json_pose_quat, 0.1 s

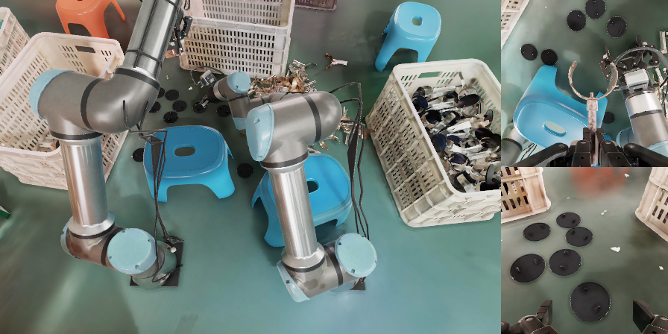R 662 192 76, 39 54 -75, 81 -59 0, 87. L 584 219 401, -41 -13 -90, 53 -84 -12, 9. Camera -177 -20 1017, 48 1 -88, 2 -100 0
{"right": {"position": [0.662, 0.192, 0.076], "rotation": [0.161, -0.832, -0.425, -0.317], "gripper": 0.087}, "left": {"position": [0.584, 0.219, 0.401], "rotation": [0.004, 0.932, 0.285, -0.223], "gripper": 0.009}}

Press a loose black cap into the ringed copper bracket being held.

{"right": {"position": [0.668, 0.194, 0.058], "rotation": [0.168, -0.828, -0.433, -0.315]}, "left": {"position": [0.584, 0.219, 0.400], "gripper": 0.000}}
